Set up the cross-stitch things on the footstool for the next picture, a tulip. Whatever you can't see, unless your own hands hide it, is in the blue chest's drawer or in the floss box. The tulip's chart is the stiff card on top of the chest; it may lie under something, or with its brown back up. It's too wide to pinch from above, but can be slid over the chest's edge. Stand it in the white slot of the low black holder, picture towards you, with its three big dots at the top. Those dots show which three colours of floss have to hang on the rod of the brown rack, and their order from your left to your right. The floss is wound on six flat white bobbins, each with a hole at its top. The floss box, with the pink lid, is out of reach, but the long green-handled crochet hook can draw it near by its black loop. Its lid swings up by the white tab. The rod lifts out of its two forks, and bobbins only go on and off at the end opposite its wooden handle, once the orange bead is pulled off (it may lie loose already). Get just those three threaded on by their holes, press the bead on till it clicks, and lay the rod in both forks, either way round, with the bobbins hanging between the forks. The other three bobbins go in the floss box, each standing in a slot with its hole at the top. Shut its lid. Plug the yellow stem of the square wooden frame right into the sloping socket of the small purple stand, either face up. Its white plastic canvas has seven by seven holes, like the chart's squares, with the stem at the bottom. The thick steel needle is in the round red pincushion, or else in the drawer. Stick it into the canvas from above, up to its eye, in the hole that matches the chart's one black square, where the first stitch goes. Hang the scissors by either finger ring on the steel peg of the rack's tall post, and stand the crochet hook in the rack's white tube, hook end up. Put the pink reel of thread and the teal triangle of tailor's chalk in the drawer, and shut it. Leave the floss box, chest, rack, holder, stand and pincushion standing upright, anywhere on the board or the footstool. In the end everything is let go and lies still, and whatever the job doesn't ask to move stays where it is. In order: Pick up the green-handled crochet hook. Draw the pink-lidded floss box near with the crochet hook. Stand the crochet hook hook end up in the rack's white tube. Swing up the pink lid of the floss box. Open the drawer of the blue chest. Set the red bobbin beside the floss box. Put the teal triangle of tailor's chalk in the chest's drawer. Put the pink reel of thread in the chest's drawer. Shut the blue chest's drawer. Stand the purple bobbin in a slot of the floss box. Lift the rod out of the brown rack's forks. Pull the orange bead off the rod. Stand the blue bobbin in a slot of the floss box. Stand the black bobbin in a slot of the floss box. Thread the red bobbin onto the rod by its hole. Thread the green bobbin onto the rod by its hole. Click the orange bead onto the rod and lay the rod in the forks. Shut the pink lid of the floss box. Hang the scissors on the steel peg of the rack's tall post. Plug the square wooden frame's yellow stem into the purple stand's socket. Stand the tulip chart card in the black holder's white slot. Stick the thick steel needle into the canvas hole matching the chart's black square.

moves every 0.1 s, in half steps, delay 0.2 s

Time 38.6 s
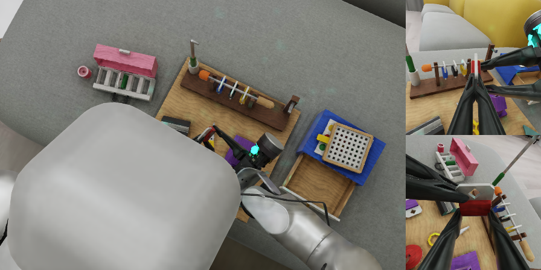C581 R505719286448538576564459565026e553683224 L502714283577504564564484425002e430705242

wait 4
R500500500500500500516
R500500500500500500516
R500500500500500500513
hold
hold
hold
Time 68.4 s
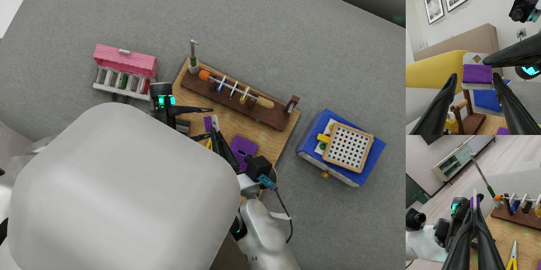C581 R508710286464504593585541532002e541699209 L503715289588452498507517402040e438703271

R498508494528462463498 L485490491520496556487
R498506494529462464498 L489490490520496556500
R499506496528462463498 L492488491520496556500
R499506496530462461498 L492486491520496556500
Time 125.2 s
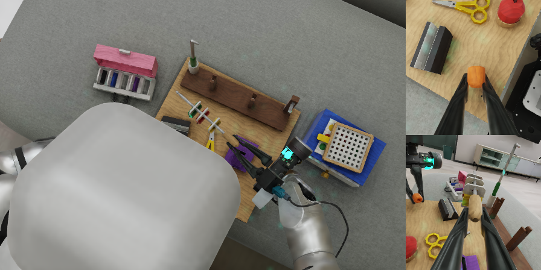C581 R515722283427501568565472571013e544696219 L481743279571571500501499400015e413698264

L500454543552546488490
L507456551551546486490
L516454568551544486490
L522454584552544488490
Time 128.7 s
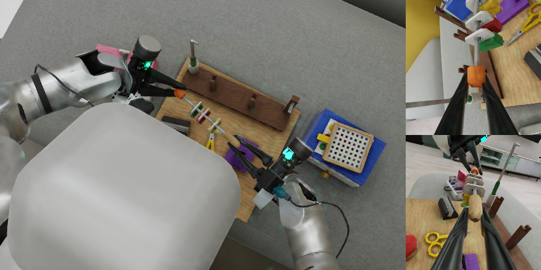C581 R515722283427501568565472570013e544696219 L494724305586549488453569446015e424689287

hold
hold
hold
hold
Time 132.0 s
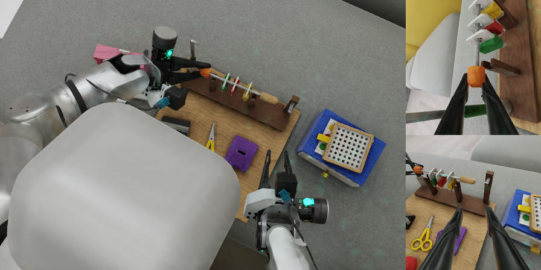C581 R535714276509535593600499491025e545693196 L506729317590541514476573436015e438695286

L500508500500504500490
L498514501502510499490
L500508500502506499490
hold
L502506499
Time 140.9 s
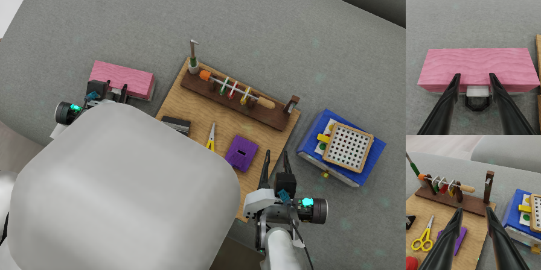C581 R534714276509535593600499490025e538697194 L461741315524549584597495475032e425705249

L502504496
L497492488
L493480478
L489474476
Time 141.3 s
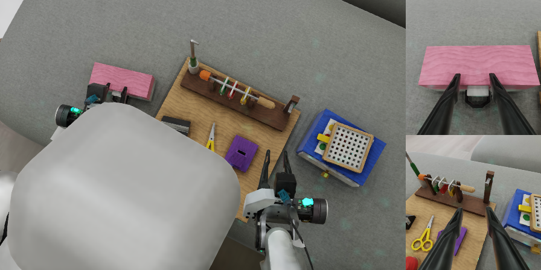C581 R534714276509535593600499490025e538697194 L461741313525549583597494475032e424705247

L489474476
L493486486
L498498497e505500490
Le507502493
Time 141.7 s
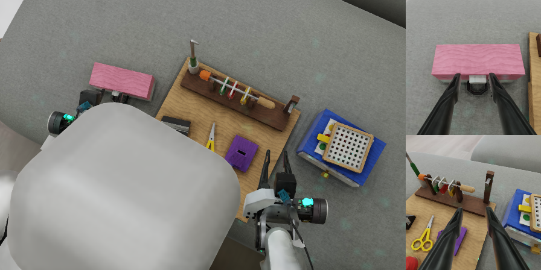C581 R534714276509535593600499490025e538697194 L459737309525549583597494475032e421703244

hold
hold
hold
R471516510474502505500
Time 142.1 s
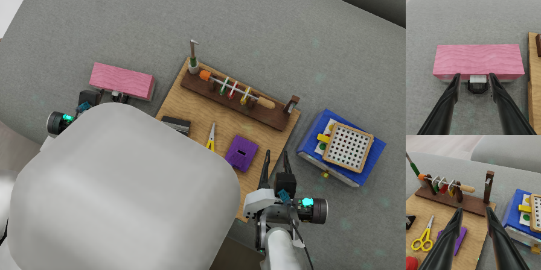C581 R534714276509535593600499490025e537699197 L459736309525549583597495475032e422703243

R441532520448504508500
R429538527446504509500
R429546527446504509500
R429560527446504509500
R430568529446506509500e424518581
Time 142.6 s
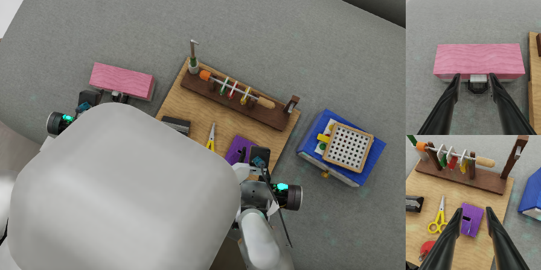C581 R523723279510567573599500487025e534702206 L459736309525549583597495475032e422703243

R434576524448504508500e417510574
R435580521452504510500
R464544514474502505500
R488506508
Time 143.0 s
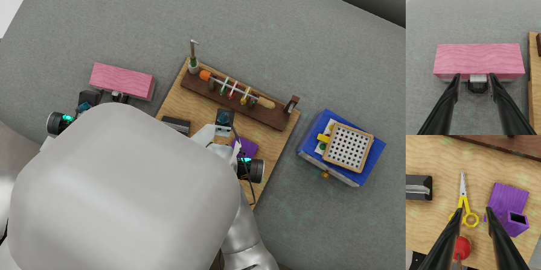C581 R508742284507593535598500482025e521705223 L459736309525549583597495475032e422703243

hold
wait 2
R499512506
R499526510
R501528509
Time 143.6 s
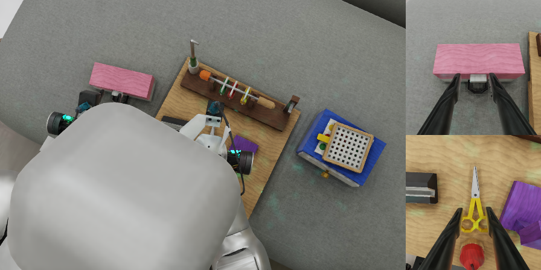C581 R506744285506594534598500482025e517704227 L459736309525549583597495475032e422703243

R501524509
R500514507
R499506503
R498502501500500500474
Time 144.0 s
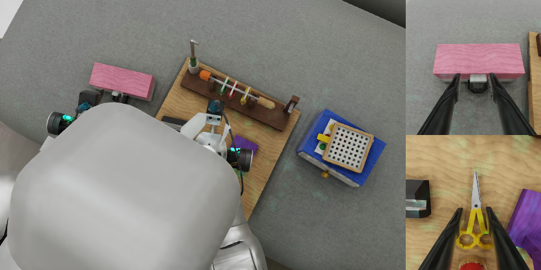C581 R506749287506594533598500482025e516704229 L459736309525549583597495475032e422703243

R498500501500500500474
R500500500500500500488
R500500500500500500491
R500500500500500500491
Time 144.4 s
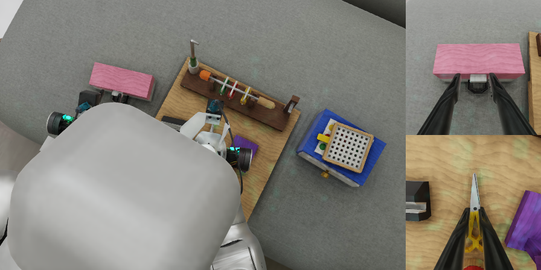C581 R506749287506594533598500482010e515703229 L459736309525549583597495475032e422703243

R500500500500500500491
R500490500
R501480502
R503472501
R502466499
R502480499
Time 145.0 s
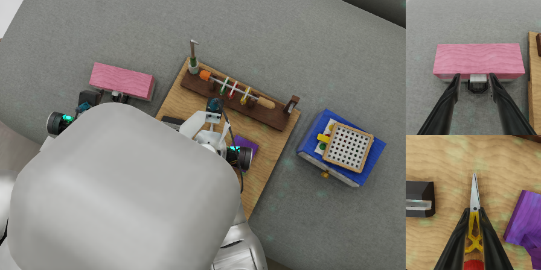C581 R506746287506594533598500482010e516703229 L459736309525549583597495475032e422703243

R503496501
hold
hold
R506470487502476482491
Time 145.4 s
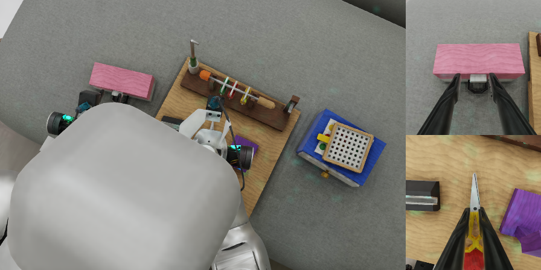C581 R506743287506594534598500482010e518703229 L459736309525549583597495475032e422703243

R512442475506452465491
R518442476508444461491
R520450480508444461491
R526464488508446461491
R528476496508446461491
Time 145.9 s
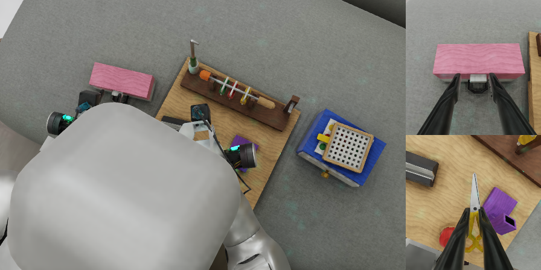C581 R509733283515590541596477515010e526703226 L459736309525549583597495475032e422703243

R531480499508446461491
R532482501508444461491
R532486505508444461491
R532490505507446460491
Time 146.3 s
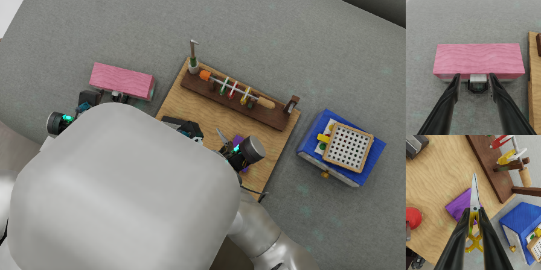C581 R515727282520582554572450549010e536699224 L459736309525549583597495475032e422703243

R533492507507446460491
R534496509508446461491
R539508515508446461491
R543518522507446460491
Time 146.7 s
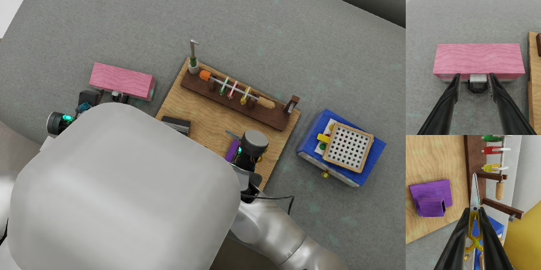C581 R521725284517572567528431567010e545693223 L459736309525549583597495475032e422703243

R547530529507448460491
R550540532505448461491
R529524519502470477491
R509504506501494494491
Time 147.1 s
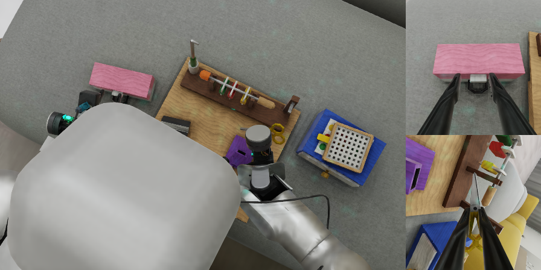C581 R531731290505564577473427563010e551687223 L459736309525549583597495475032e422703243

hold
hold
hold
R504500509497504499491
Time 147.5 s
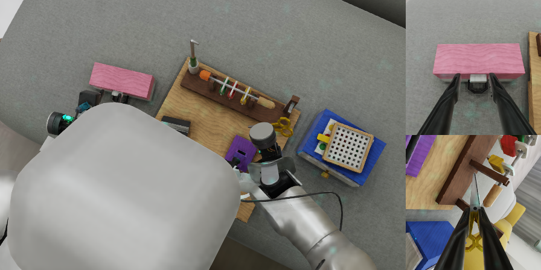C581 R532732290505563577470427562010e551685225 L459736309525549583597495475032e422703243

R509498521494506502491
R511496524
R510498522
R509500521
R509500521
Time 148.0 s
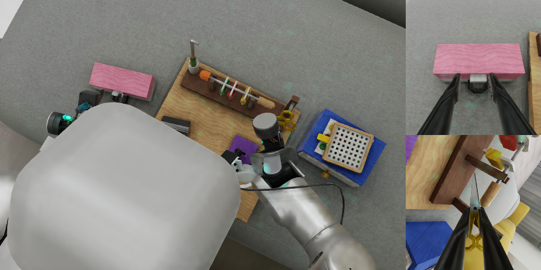C581 R534732295506566575471429564010e550685228 L459736309525549583597495475032e422703243

R506506513
R502512506
R498508501499500498515
R499502498499500498515
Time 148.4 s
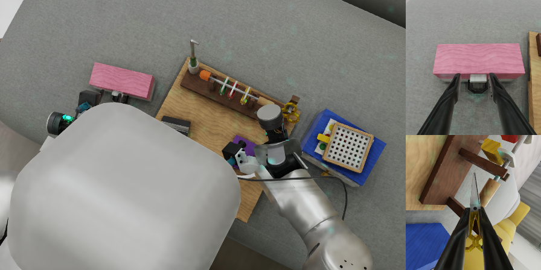C581 R535733297507565575472429564010e549685230 L459736309525549583597495475032e422703243

R499502498500500500511
hold
hold
hold
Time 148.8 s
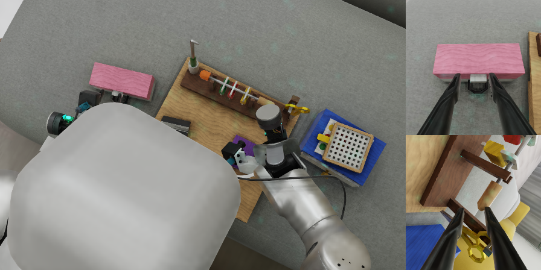C581 R535733297507565575471429564023e549686230 L459736309525549583597495475032e422703243

hold
hold
hold
hold
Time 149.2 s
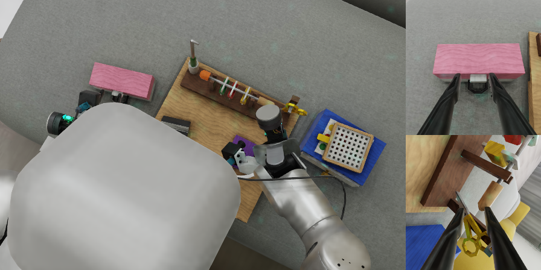C581 R535733297507566575471429564023e549686230 L459736309525549583597495475032e422703243

hold
hold
hold
hold
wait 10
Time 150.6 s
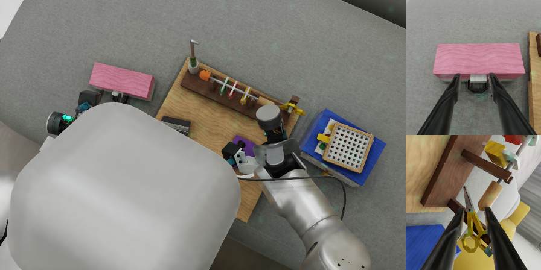C581 R535733297507566575471429564023e549686230 L459736309525550583597495475032e422703243

hold
hold
hold
hold
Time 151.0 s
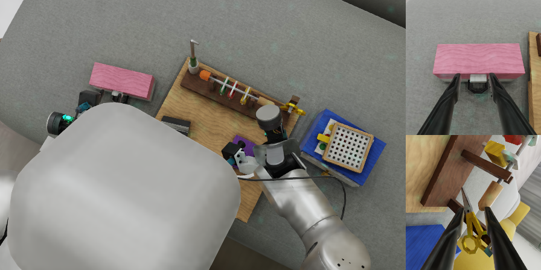C581 R535733297507566575471429564023e549686230 L459736309525550583597495475032e422703243

hold
hold
hold
hold
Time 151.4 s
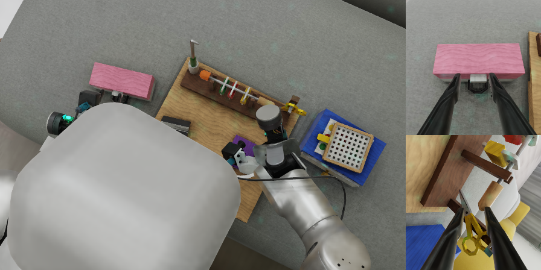C581 R535733297507566575471429564023e549686230 L459736309525550583597495475032e422703243

hold
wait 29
R499484484
R497470466
R515470464500518514491
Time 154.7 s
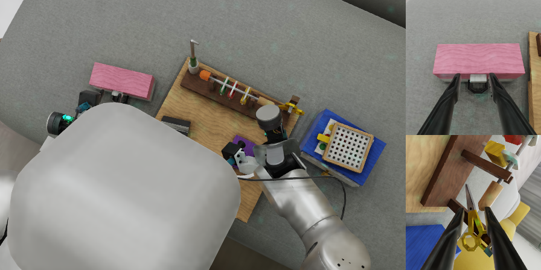C581 R535733297507565575471429564023e549685229 L459736309525550583597495475032e422703243

R530472469501536528491
R540476474501546535495
R544482476502548539500
R543486479505550540500
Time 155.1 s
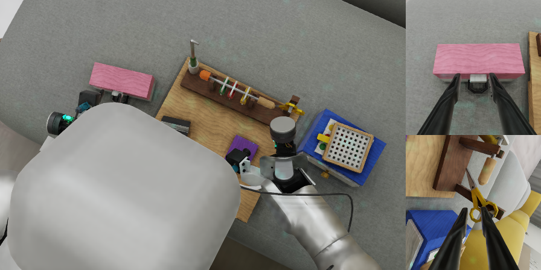C581 R540726289512567574499426567015e554684221 L459736309525550583597495475032e422703243

R543488479505550540500
R543490479502550539500
R545490478502550539500
R543492479504550538500
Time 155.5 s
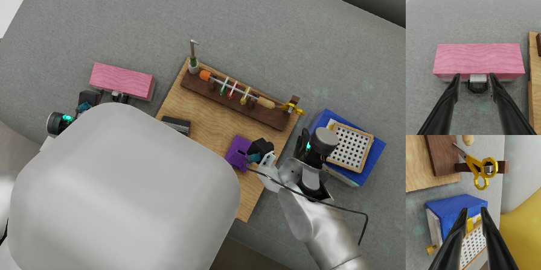C581 R550724285519570569546431556015e555683215 L459736309525550583597495475032e422703243

R543496479504550538500
R543500479503550541500
R546500479502550539500
R546502479502550539500
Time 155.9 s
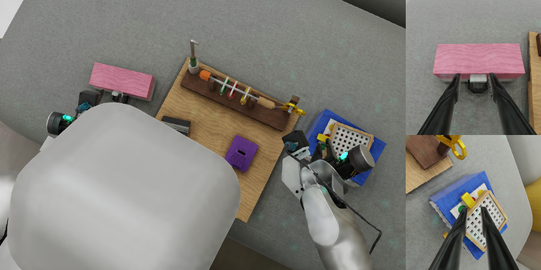C581 R559723280522574563581450530015e556683210 L459736309525550583597495475032e422703243

R545504478502550539500
R545508478504552538500
R545510480504552538500
R542512480503550541500
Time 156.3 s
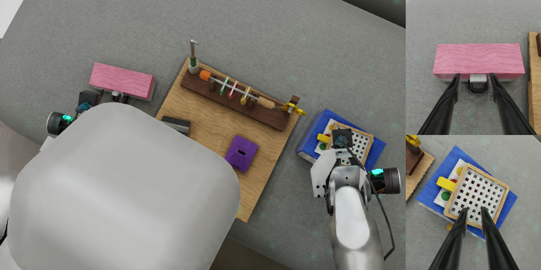C581 R567723276522579557597474499015e556683208 L459736309525550583597495475032e422703243

R542512480503550541500
R524508489503528522500
R504502499502506503500
hold
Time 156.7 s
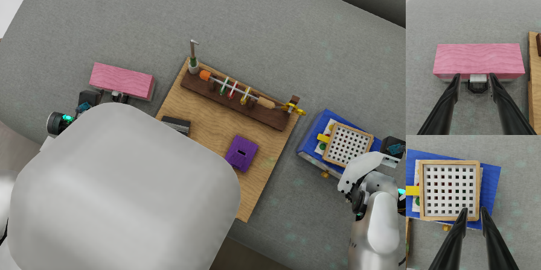C581 R576726272518584551594501465015e555684208 L459736309525550583597495475032e422703243

hold
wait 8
R503512508
R504526517
R504526517
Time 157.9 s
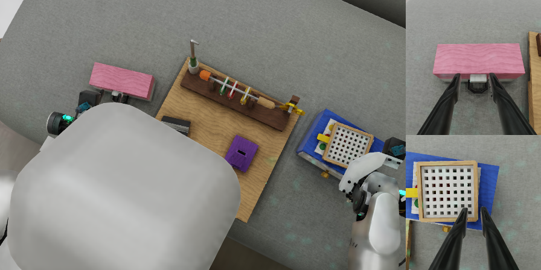C581 R576727273519584552593502463015e554685209 L459736309525550583597495475032e422703243

R504520514
R504512509
R501508504
R499504503498500501485
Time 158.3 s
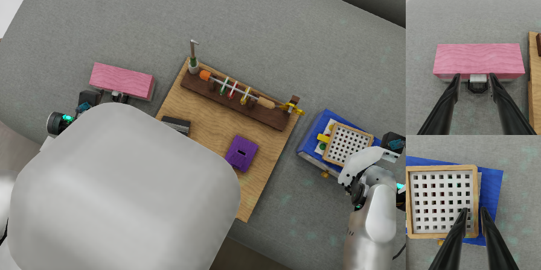C581 R577732275519584552593502463015e553687213 L459736309525550583597495475032e422703243

R498500501498500501485
hold
hold
hold
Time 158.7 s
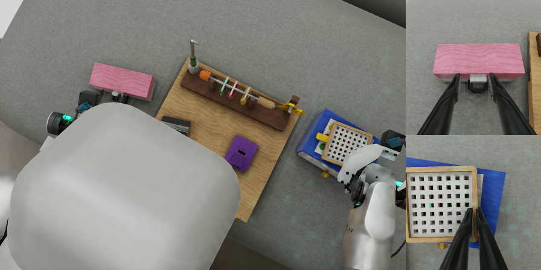C581 R577732276518584551593502463004e553686213 L459736309525550583597495475032e422703243

R502476499
R502450499
R503464501
R501490502
hold
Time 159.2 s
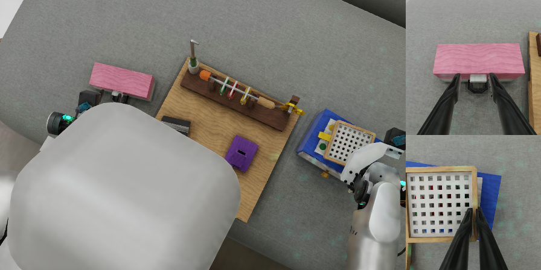C581 R577726276518584551593502463004e554685212 L459736309525550583597495475032e422703243

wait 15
R470474513505472485496
R438448526507446471496
R431450526509440466496
R432456528510440467496
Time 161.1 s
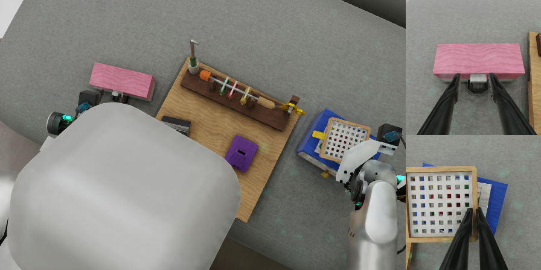C581 R570720279516581557598493482004e555684211 L459736309525550583597495475032e422703243

R430466529510440467496
R430476529511440466496
R429490530510440467496
R427500531510440467496
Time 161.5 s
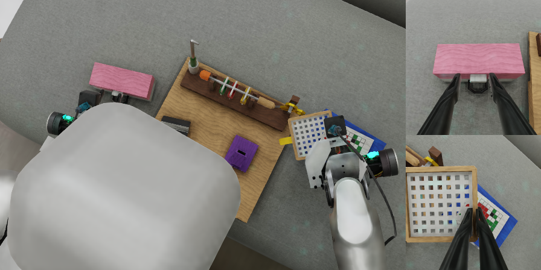C581 R555713285507573568591468525004e556682212 L459736309525550583597495475032e422703243

R427512531511438469496
R429524530511438469496
R429536530510440467496
R426542529510440467496
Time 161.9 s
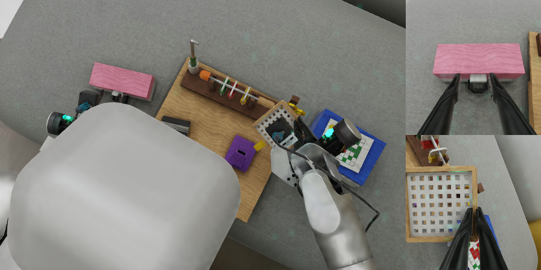C581 R541714291493568573565448555004e555684217 L459736309525550583597495475032e422703243

R458524516505466482496
R491506504501494497496
hold
hold
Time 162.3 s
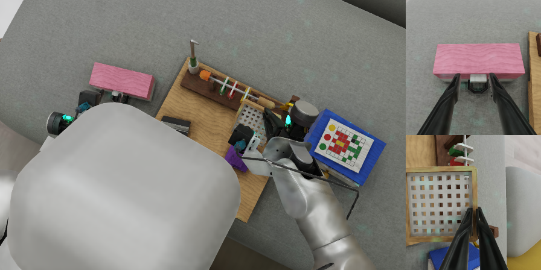C581 R530720296481566573536436568004e552686223 L459736309525550583597495475032e422703243

hold
R502504496
R503506493497500499496
R501504494
hold
R497508492
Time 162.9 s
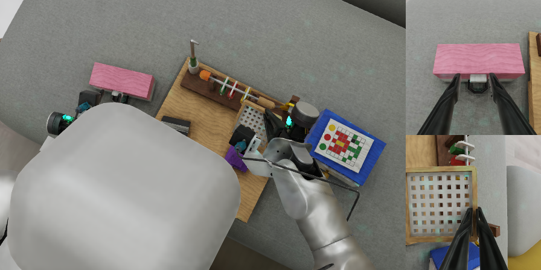C581 R530721295481566573536436568004e552686223 L459736309525550583597495475032e422703243

R495512489
R495516484
R493516483
R493516483
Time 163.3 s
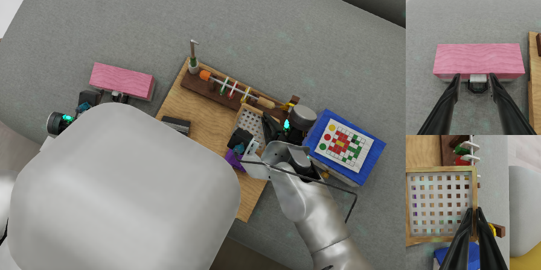C581 R530722294481567572536436568004e551687222 L459736309525550583597495475032e422703243

R495514484
R496508491500500500514
R501504497500500500512
R502502499500498500508
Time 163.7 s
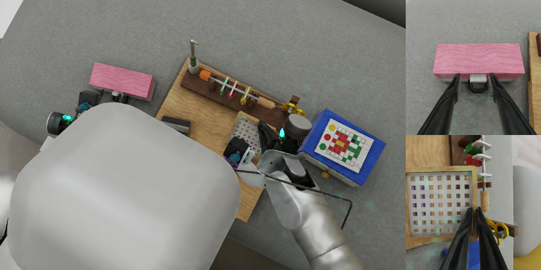C581 R528725291481567572536436568007e551688220 L459736309525550583597495475032e422703243

hold
hold
hold
hold
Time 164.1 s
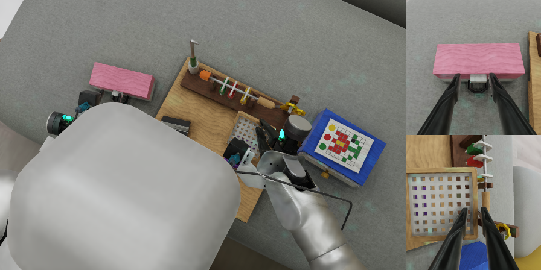C581 R528725290480566572536436568015e551688219 L459736309525550583597495475032e422703243

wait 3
R507484486498504501520
R514470470498506501520
R535476480494528513511
R553486497490550525500
R556492502490556528500
